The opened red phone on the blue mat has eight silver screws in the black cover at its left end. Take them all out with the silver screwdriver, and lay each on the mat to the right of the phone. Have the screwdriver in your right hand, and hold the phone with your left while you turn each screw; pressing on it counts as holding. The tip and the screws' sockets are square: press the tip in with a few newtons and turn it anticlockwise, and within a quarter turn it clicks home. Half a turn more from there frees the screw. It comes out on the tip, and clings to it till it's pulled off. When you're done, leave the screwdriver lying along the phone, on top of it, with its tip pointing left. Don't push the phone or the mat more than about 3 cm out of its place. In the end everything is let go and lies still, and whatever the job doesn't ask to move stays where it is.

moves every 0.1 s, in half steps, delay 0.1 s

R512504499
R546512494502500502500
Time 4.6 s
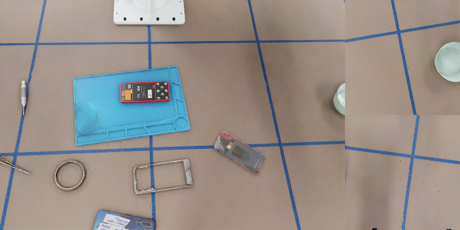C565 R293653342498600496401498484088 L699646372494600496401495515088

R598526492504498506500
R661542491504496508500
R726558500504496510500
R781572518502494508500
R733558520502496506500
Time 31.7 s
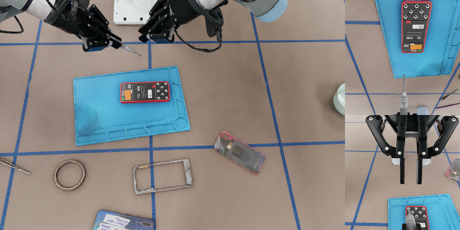C565 R470647373570571503505500400015 L485640374430571497505500400022

hold
L500512496
L503546480
L510592460
L523642441
L539686428500500502500
L561714423
L581724426500500504500
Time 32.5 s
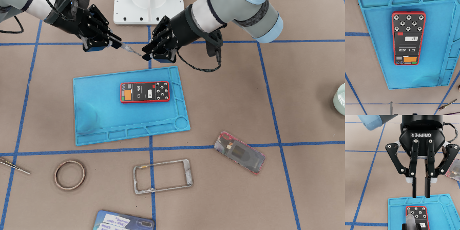C565 R470647373570571503505500400015 L488659366429571497505500400022

L595716436
L594688450
L580642467
L555592480
L532552489
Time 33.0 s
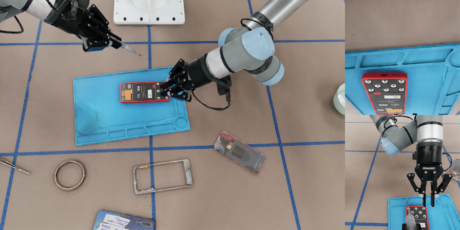C565 R470647373570571503505500400015 L501687358429570497505500400022

L516526495
L508512498
L502504500
hold
L496496500
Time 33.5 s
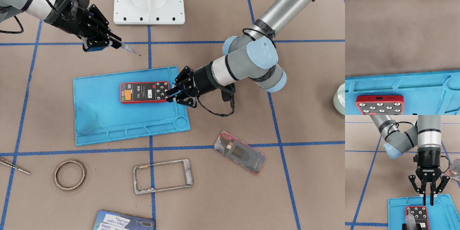C565 R470647373570571503505500400015 L504691357428570497505500400022

L496496500
L496496500
L498496500
hold
hold
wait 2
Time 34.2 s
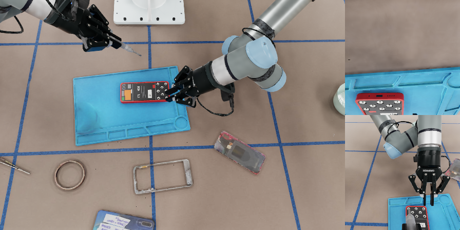C565 R470647373570571503505500400015 L503690357428570497505500400022

hold
R504504498
R514514495498500504490
R528528491495498512490
R547546488493496520490
R563562485491494528490
R577578487488492536490
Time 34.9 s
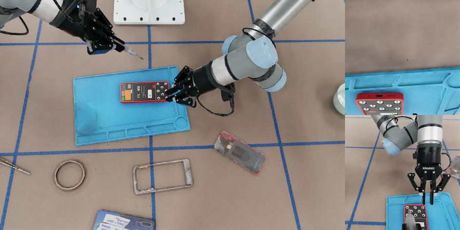C565 R474651372566575503506498400015 L503690357428570497505500400022

R585588490486488541490
R586594498484484547490
R586594508484478553490
R579590518483474557490
R571582529485470559490
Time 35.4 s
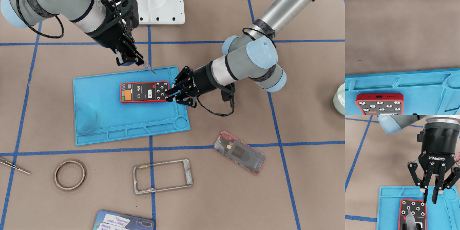C565 R486665371547588500514493401015 L503690357428570497505500400022

R562570539487466561490
R550556544489464560490
R540540550491464558490
R530526549494464552490
R522514547496468546490
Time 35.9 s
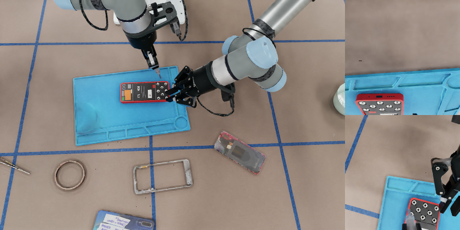C565 R494675377517599500533494406015 L503690357428570497505500400022

R514506541496472538490
R511500532499480528490
R507498522499486518490
R505498514500492510490
R504498508500496506490
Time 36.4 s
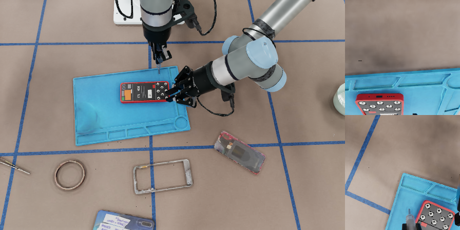C565 R496676382501600500545500410015 L503690357428570497505500400022

R504498504
hold
hold
hold
hold
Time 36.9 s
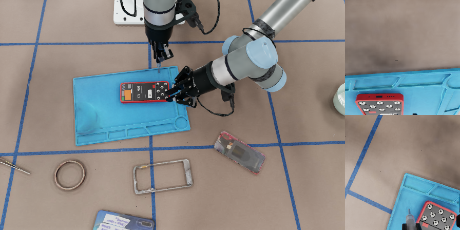C565 R496676382499600500545500411015 L503690357428570497505500400022

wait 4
R498500500500538498490
R498500500500574498490
R498500500500610498490
R498500500500632500490
R498500498500644500490
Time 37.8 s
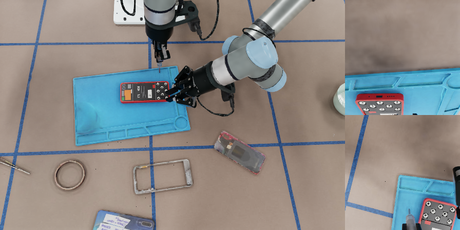C565 R497676382500600500515500401015 L503690357428570497505500400022

R498500498500650500490
R498500498500652500490
R498500498500654500490
R498500498500616500490
R498500498500580500490
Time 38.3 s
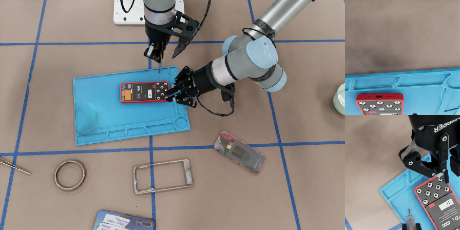C565 R497676382500600500437500422015 L503690357428570497505500400022

R498500498500546500490
R498500498500522500490
R498500498500510500490
hold
hold
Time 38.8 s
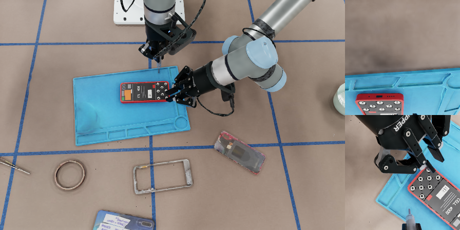C565 R496676382500600500426500432015 L503690357428570497505500400022

hold
hold
hold
hold
hold
hold
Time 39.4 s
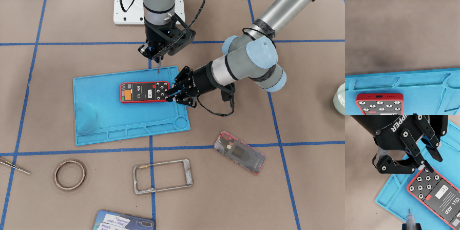C565 R496676382500600500426500432015 L503690357428570497505500400022

hold
L498502502
L498504502
L498506502
L498508504
L498508504
L498510504
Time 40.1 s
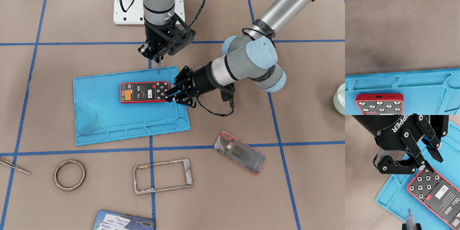C565 R496676382500600500426500432015 L503691357428570496505500400022

L498510504
L500510504
L500510504
L500508504
L498508504
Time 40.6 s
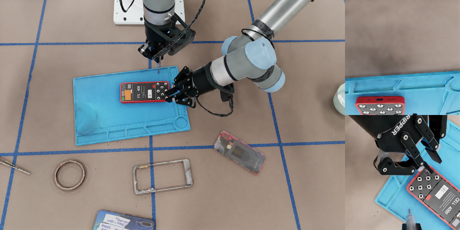C565 R496676382500600500426500432015 L503692358428570496505500400022

L498510504
L498510502
L500510502
L500510502
L500510502
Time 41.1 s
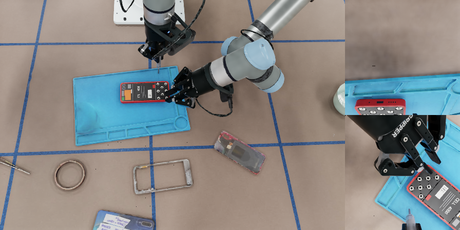C565 R496676382500600500426500432015 L503693358428570496505500400022

L500508502
L500508502
L500508502
L500510502
L500510502
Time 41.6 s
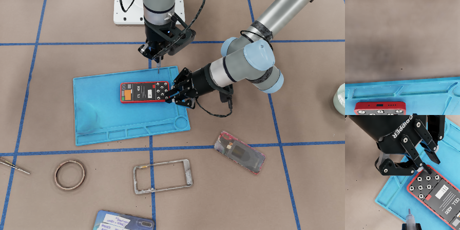C565 R496676382500600500426500432015 L503694358428570496505500400022

L500508502
L500508502
L500508502
L500510500
L500510500
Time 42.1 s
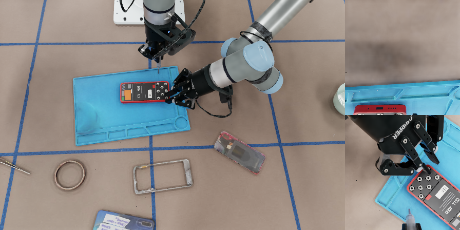C565 R496676382500600500426500432015 L503695358428570496505500400022

L500510500
L500500500
L500500500
L502498500
L502496500
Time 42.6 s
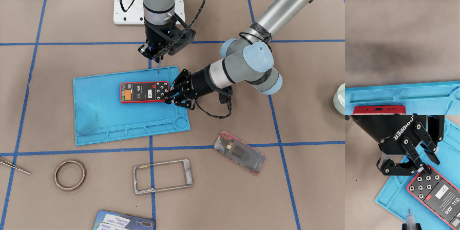C565 R496676382500600500426500432015 L502695358428570496505500400022

L502496502
R500502500
R500504500
R500506500
R500508500
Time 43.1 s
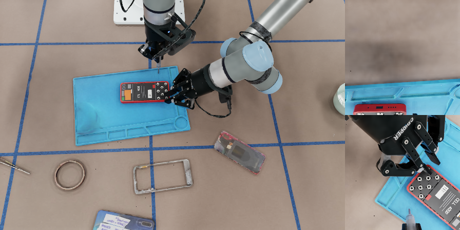C565 R496676382500600500426500432015 L502695358428570496505500400022

R500508500
R500510500
R500510500
R500510500
R498512500
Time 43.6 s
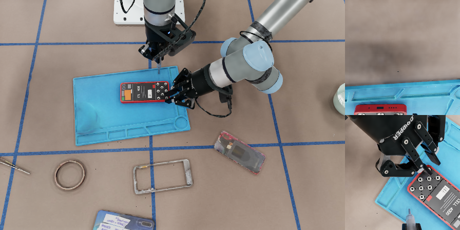C565 R497677382500600500427500432015 L503695358428570497505500400022

R498510500
R498510500
R498510500
R498510500
R496508500
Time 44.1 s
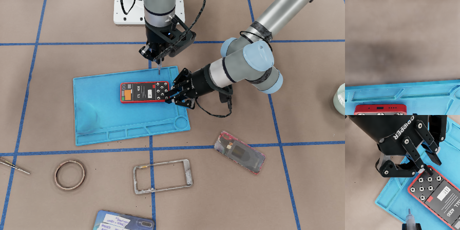C565 R497677382500600500427500432015 L503695358428570497505500400022

R496508500
R496508500
R496508500
R498508500
R498508500
R498506500
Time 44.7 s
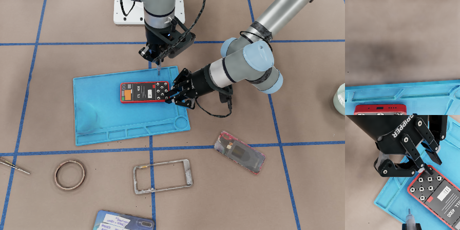C565 R496679382500600500426500432015 L503695358428570497505500400022

R500504500
R500504500
hold
R500504500
hold
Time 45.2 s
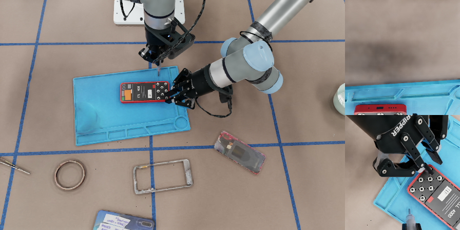C565 R496680382500600500426500432015 L503695358428570497505500400022

R500504500
hold
R500504500
hold
R500504500
R500504500
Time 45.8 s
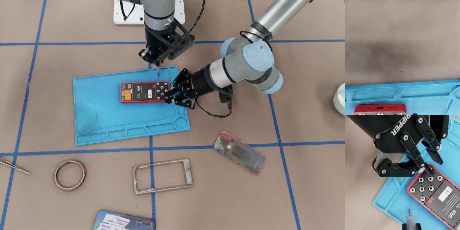C565 R496680382500600500426500432015 L503695358428570497505500400022

R500504500
R500500500
hold
R500498500
R498496500
R498494500
R498492500
R500490500
R500490498
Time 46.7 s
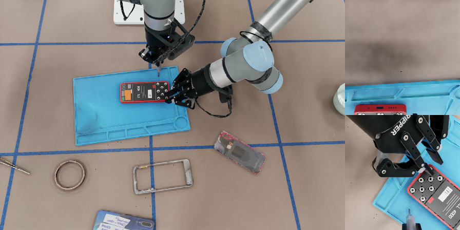C565 R496680382500600500426500432015 L503695358428570497505500400022

R502492498
R502472498
R502452498
R502454498
R502462498
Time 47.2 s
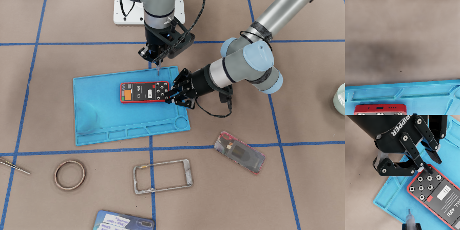C565 R496677382500600500426500432015 L503695358428570497505500400022

R502476498
R502486498
R502492498
hold
hold
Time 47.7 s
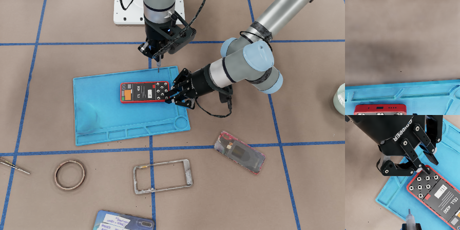C565 R496674382500600500426500432015 L503695358428570497505500400022

hold
R500504500
R500504500
R500504500
R500504500
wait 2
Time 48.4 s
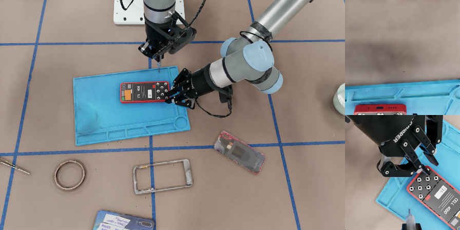C565 R497674382500600500426500432015 L503695358428570497505500400022

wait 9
R513506485500494500490
R534514451500482500490
R545518434500476500490
R541514438500480500490
R530508453500486500490
R517504471500492500490
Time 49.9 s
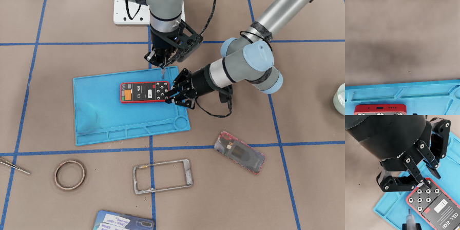C565 R501676376499600501432500426015 L503695358428570497505500400022

R509500484
R504500490
R504498494
R502498496
hold
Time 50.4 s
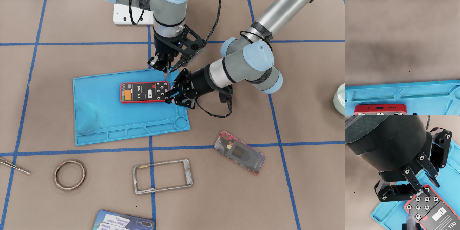C565 R502677374499600501434500425015 L503695358428570497505500400022

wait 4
R500502500
R500504500
R500506500500498500490 L502502500
R500508502
R498510502
R498512502 L502502500
R496512502 L502504500
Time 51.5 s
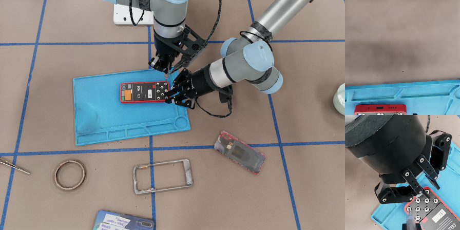C565 R503677373500600500434500425015 L503695358428570497505500400022

R496514504 L500504500
R496512504500496500490 L500504500
R496512504500492500490 L500506500
R496512504500486500490 L498504500
R496510502500484500490 L498504500
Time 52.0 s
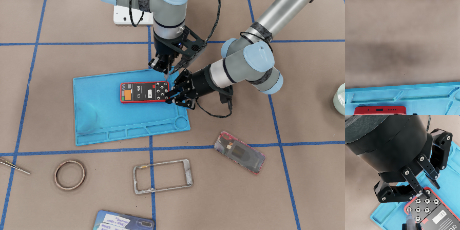C565 R502678373500600500436500423015 L503695358428569496505500400022

R496510502500480500490
R498508502500480502490
R498508502500484502490
R498506502500490502490 L500504502
R498506502500494500490 L500504502
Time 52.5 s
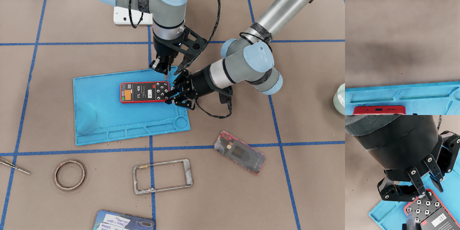C565 R502678373500600500443500418015 L503695358428569496505500400022

R500504502 L500504502
L500504502
L500504502
R498504502 L502504502
L502504502
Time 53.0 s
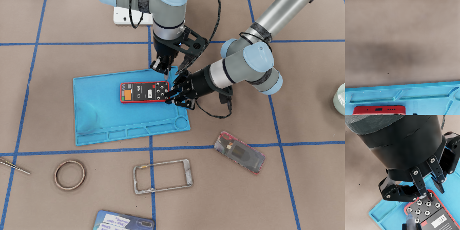C565 R502679373501600500444500417015 L503695358428569496505500400022

L502504502
L502504502
R498502500500466502490 L502504502
R496502500500434502490 L502504502
R496502500500402502490 L502504502
R496500500500382502490 L502504502
R496500498500372502490 L502504502
R496500498500366502490 L500504502
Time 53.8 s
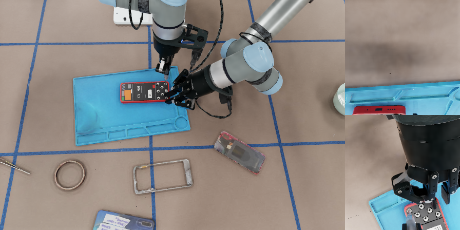C565 R502679373500600500484500401015 L503695358428569496505500400022

R496500498500364502490 L502504502
R496500496500364502490 L502504502
R496500496500352502490 L502504502
R496500496500340502490 L502504502
R496500496500330502490 L502504502
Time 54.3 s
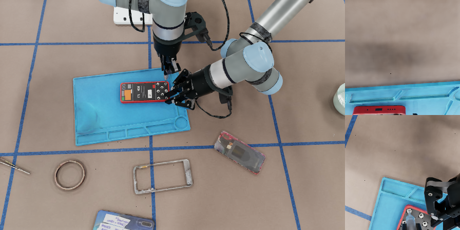C565 R502679373500600500555500416015 L503695358428569496505500400022

R496500496500322502490 L502504502
R498500494500318502490 L502504502
R498500494500316502490 L502504502
R498500496500312502490 L502504502
R498500496500308502490 L502504502
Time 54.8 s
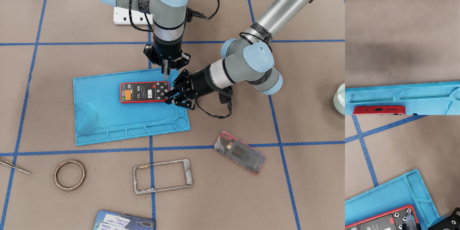C565 R502679373500600500600500499015 L503695358428569496505500400022

R500500496500304502490 L502504502
R500500498500300502490 L502504502
R500500498500296502490 L502504502
R500500498500294502490 L502504502
R500500498500318502490 L502504502
